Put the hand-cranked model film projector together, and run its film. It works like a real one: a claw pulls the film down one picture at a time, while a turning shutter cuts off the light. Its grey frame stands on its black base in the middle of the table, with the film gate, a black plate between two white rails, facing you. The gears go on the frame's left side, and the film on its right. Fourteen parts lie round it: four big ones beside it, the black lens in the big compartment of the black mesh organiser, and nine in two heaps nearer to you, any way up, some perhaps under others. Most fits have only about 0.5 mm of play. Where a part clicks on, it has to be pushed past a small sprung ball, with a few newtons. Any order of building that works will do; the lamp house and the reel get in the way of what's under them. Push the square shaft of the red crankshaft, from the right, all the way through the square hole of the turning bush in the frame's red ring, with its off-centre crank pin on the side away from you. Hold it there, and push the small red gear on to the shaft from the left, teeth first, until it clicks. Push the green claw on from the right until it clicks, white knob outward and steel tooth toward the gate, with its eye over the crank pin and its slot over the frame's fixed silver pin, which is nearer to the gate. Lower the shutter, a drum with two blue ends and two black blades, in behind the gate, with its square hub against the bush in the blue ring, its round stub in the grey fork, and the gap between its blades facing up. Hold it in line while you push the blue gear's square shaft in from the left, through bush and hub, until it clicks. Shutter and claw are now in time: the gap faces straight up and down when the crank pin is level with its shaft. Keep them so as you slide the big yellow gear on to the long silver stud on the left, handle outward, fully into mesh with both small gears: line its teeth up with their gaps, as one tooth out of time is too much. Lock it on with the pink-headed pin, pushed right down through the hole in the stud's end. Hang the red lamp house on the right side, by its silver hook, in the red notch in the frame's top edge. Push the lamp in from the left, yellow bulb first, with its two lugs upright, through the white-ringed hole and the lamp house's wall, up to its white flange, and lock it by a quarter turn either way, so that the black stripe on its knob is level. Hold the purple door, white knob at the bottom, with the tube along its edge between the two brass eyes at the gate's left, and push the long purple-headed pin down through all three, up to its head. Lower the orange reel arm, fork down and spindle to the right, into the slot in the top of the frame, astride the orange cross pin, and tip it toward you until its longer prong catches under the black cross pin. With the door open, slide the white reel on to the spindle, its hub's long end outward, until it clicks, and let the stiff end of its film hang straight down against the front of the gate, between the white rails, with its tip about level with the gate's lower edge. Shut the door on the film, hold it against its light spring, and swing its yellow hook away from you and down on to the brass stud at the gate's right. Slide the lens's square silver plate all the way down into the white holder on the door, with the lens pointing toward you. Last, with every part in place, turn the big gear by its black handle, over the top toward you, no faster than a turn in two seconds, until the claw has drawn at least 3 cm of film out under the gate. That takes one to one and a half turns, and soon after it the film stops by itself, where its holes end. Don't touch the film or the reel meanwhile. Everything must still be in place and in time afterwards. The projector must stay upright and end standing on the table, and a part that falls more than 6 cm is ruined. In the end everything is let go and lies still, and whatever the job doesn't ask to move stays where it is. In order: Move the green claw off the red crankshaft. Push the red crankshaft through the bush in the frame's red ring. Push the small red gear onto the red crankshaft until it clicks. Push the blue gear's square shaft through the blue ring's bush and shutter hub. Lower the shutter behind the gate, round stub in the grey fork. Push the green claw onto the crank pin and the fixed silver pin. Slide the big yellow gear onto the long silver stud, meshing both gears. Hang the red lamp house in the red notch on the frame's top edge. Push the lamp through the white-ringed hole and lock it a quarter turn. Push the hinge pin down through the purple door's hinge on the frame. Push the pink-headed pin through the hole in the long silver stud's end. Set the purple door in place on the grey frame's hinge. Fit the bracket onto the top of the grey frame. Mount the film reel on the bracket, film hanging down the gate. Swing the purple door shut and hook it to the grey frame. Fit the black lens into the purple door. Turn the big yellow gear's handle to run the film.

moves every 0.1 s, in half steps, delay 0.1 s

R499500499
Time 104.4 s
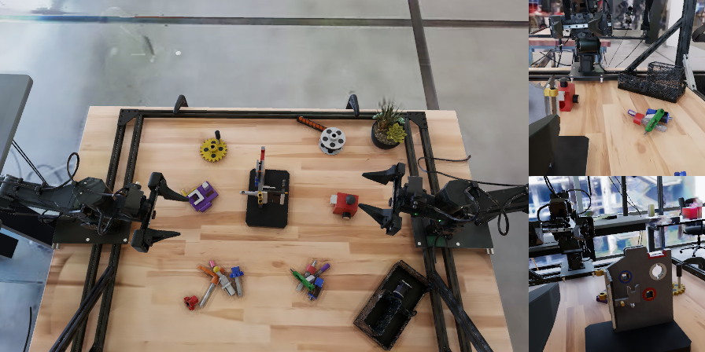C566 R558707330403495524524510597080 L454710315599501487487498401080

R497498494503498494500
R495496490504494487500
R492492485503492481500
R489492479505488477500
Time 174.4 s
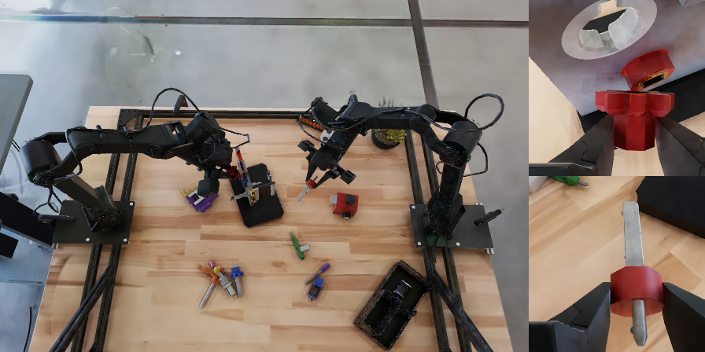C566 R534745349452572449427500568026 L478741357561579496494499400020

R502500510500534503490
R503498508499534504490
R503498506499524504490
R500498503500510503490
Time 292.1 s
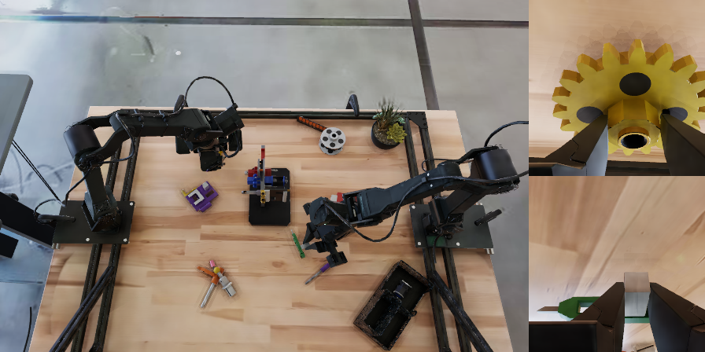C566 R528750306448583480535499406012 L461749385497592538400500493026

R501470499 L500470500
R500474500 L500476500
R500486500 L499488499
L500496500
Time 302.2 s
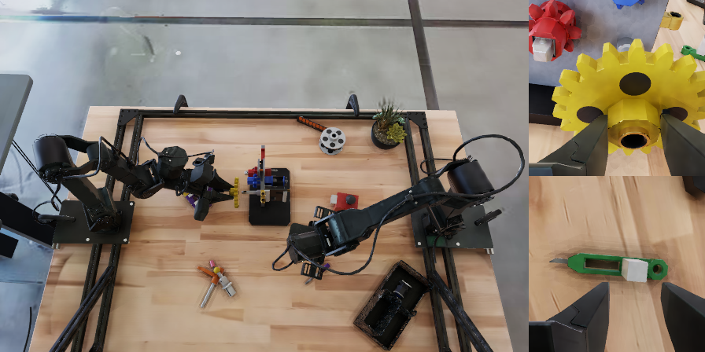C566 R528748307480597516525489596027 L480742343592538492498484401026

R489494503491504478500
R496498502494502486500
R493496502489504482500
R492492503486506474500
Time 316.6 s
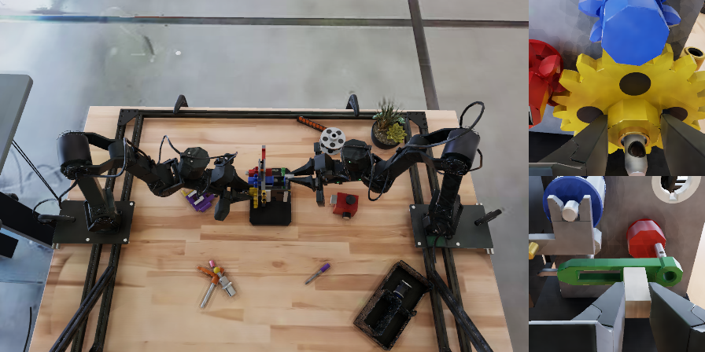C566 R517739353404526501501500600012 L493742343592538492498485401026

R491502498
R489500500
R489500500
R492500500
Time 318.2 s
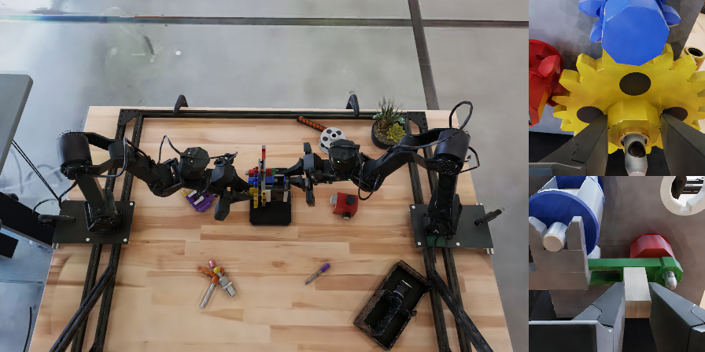C566 R510739352404527500500500600012 L493742343592538492498485401026

R496498499
R497498500
hold
hold
R497498500
R496498499
hold
R497498500
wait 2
R497498500
hold
R497500500500500503514 L501500501501500499514
R497498500500500503510 L501500501501500499510
R497498500500500500507 L501500499500502500508
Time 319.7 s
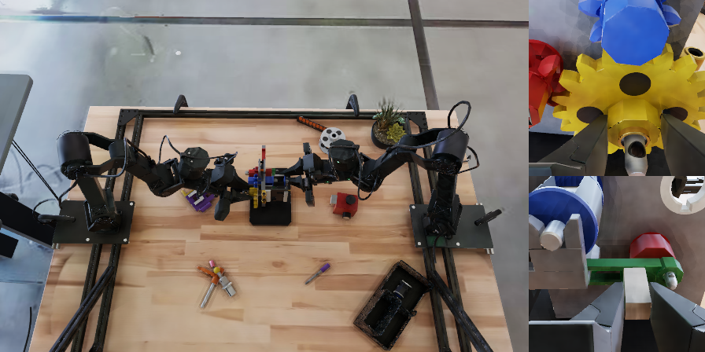C566 R510739352403525500500500600021 L493742343592538492498485401035

L500498500
hold
hold
hold
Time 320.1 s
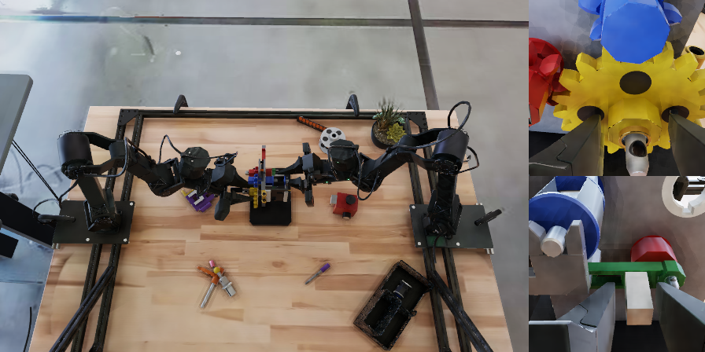C566 R510739352403526500500500600021 L493742343592538492498484401035

hold
R510500498 L489496500
R521498498 L479492502
R520498499 L480494501
R518492498 L482496502499498501500
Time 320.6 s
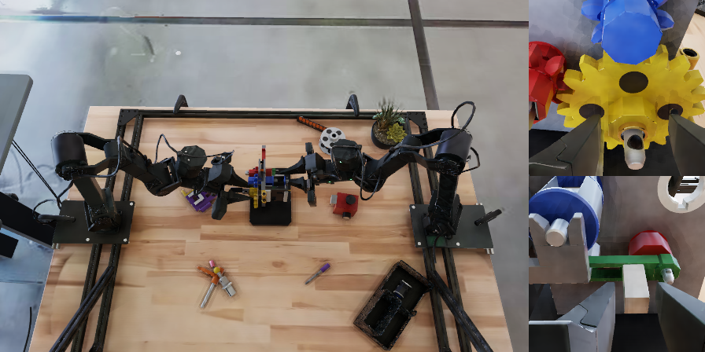C566 R512739352404527501501500600021 L491740343592537492497485401035

R523488499 L479494502497498503500
R527488497 L479494502494500503500
R528488499 L479494502493500505500
R518492498 L486496501
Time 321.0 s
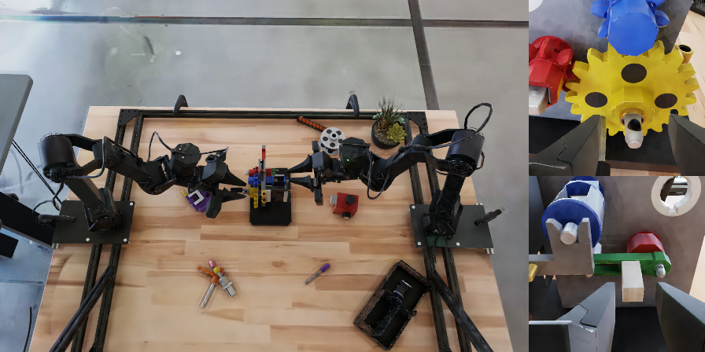C566 R516736352404526501501500600021 L488739343592538492498483402035

R515490495500500497500 L492498500493498505500
R520486494500502494500 L493498502490498507500
R525486490498502493500 L493496502489496509500
R525484490498502493500 L493496502489496509500
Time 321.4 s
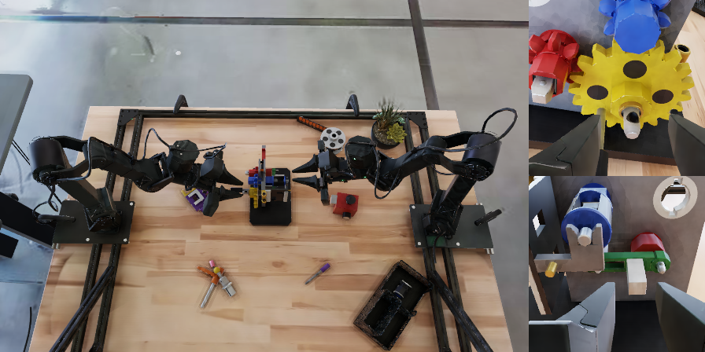C566 R520734351404528501501501600021 L486738344591541491501477403035

R524484492498502493500 L492498500488496508500
R521486492497502494500 L493496502488498508500
R524494492497504492500 L490492499486496509500
R526498489497504486500 L486490501484494512500
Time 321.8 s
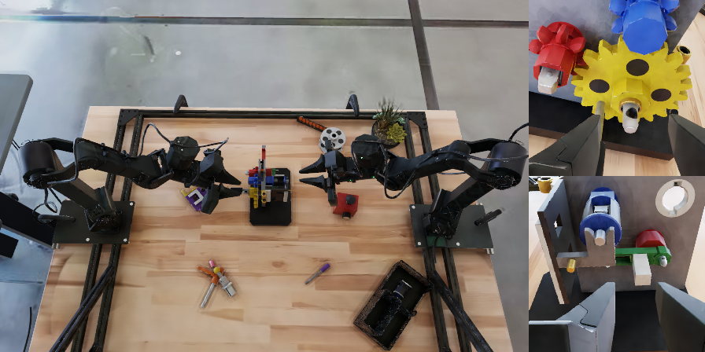C566 R525731349406533502503502600021 L484736344588546490505469405035

R528498488496504483500 L483490498481494512500
R524498489497504489500 L484492499484496512500
R524500492498504490500 L486494498486496509500
R525502490498504487500 L487492496488496508500
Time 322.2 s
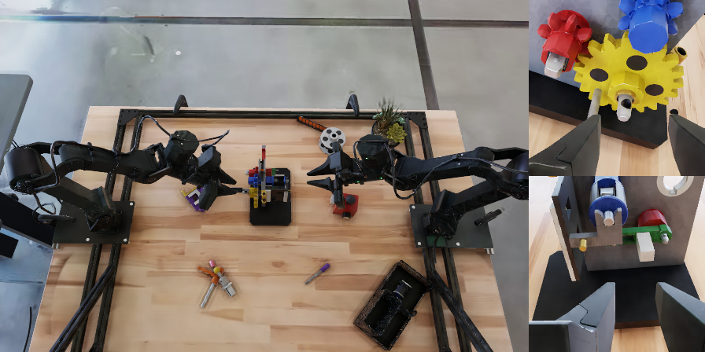C566 R530731348409542504506504600021 L481735344585551488511460409035

R528502488498504487500 L486492498488496508500
R529502489498504487500 L486492498486496509500
R528502490498504487500 L484492496486496509500
R524504492498502490500 L487492496490496507500
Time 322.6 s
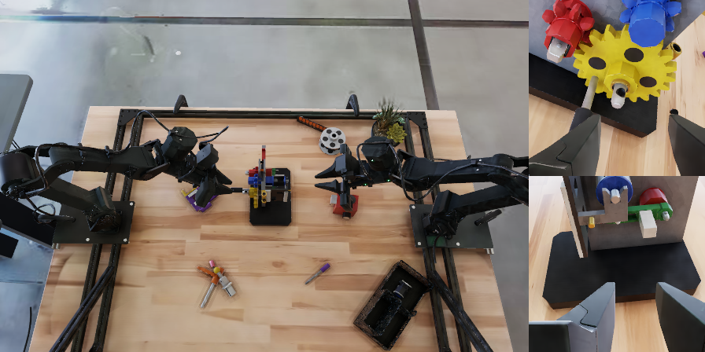C566 R536732345414551506509505599021 L478733343582555486517453414035

R522502491498502490500 L487494496492496506500
R525502490498502490500 L488494495492496506500
R528504490500504489500 L487494496490496507500
R528504490500502489500 L487492496489496506500
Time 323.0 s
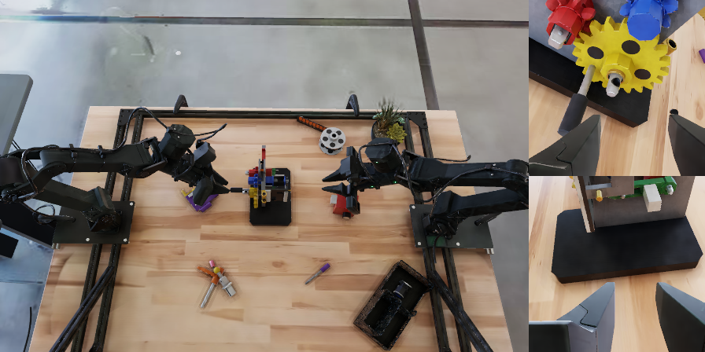C566 R540732343417556506511505599021 L476731343581557485521449416035

R528504490498502490500 L486494495489496506500
R529504492500502492500 L486494495490496507500
R527504492501502490500 L487492496490496507500
R527506492501502490500 L488494495492496506500
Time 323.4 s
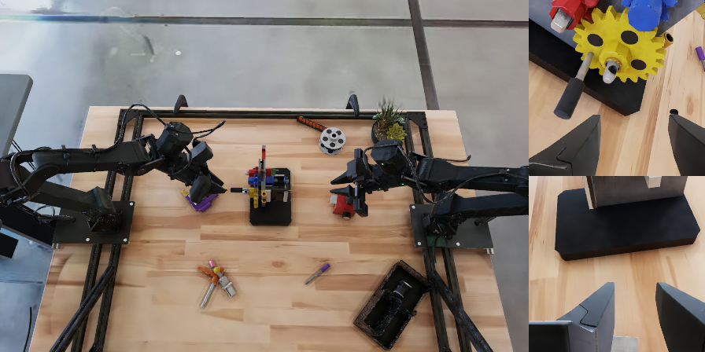C566 R547733341422562507513505599021 L473730342578560483526444421035

R528504490500502492500 L491496492492496506500
R528504490500502492500 L491498492490496507500
R529508492498502490500 L493498493489496506500
R529508492498502490500 L493496493490496507500
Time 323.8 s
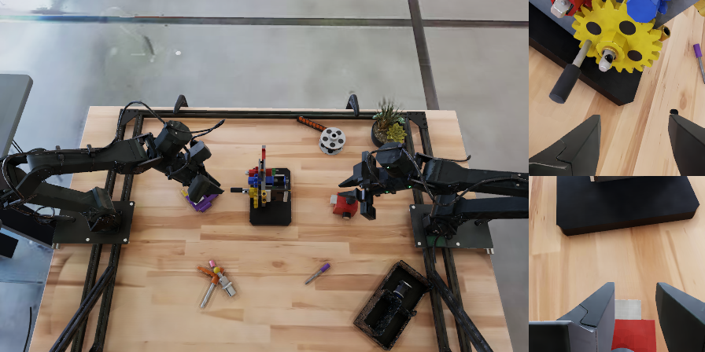C566 R552734340426567508514504599021 L472729340576562482530441425035

R529506492501502490500 L493498493490496507500
R528506490501502490500 L493496493492496506500
R520504494 L493498496493496505500
R521504495500500494500 L497498494493496505500
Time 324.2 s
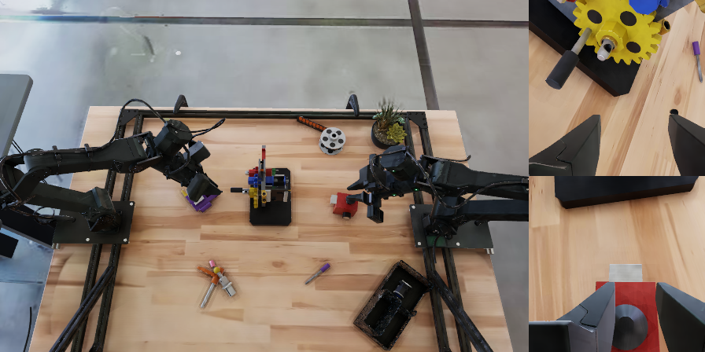C566 R557735338431572509515502599021 L471728339574564481535438429035

R525506493500502494500 L498500493492496506500
R529508492500500492500 L500500492492496506500
R529508492500500492500 L498500493490496507500
R528506493500502492500 L498502493492496509500
